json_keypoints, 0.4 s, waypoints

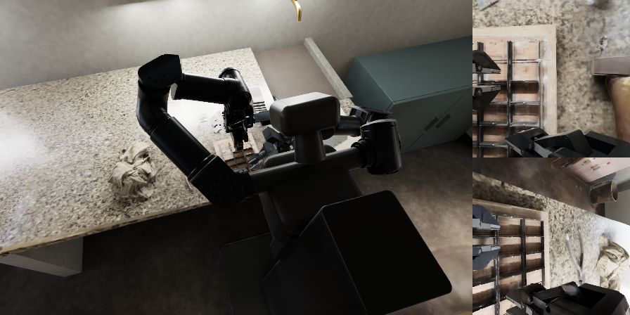R 198 62 34, -3 77 -63, 100 2 -2, 19. L 287 105 48, 1 -1 -100, -100 -2 -1, 15. Camera -270 266 904, 51 -14 -85, -26 -96 0
{"right": {"points": [201.3, -31.2, 109.9, 178.2, 61.3, 34.5, 217.4, 62.2, 33.7]}, "left": {"points": [285.7, 105.8, 168.2, 269.0, 104.6, 48.1, 304.1, 105.4, 48.3]}}

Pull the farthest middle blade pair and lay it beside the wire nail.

{"right": {"points": [199.9, -36.6, 97.5, 176.1, 52.4, 18.4, 214.4, 52.9, 16.7]}, "left": {"points": [283.3, 106.8, 148.8, 269.5, 106.7, 28.6, 298.9, 107.4, 28.9]}}
